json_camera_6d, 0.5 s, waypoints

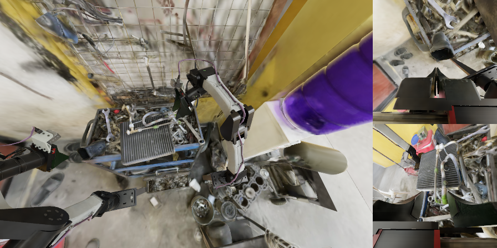R -54 -59 589, -85 52 6, -32 -59 74, 66. L -537 145 517, 12 -15 98, 93 36 -6, 0. Camera 731, 8 -42 -90
{"right": {"position": [-0.054, -0.059, 0.589], "rotation": [-0.422, -0.614, -0.668, -0.316, -0.591, 0.742], "gripper": 0.066}, "left": {"position": [-0.537, 0.145, 0.517], "rotation": [0.343, -0.922, -0.181, 0.931, 0.359, -0.063], "gripper": 0.000}}

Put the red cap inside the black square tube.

{"right": {"position": [-0.053, -0.057, 0.587], "rotation": [-0.425, -0.619, -0.660, -0.316, -0.582, 0.749], "gripper": 0.067}, "left": {"position": [-0.514, 0.141, 0.523], "rotation": [0.334, -0.913, -0.233, 0.926, 0.364, -0.100], "gripper": 0.000}}
